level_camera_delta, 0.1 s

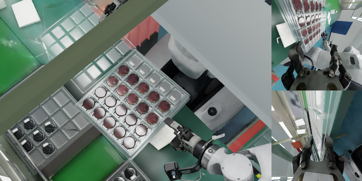R -143 1119 707, -70 34 -63, 26 94 22, 29. L 111 936 206, -64 48 59, -35 -87 33, 89. Camera 1150, 0 94 34, 100 0 0

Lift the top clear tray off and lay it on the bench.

R497491497512500488514 L500500500500500500501
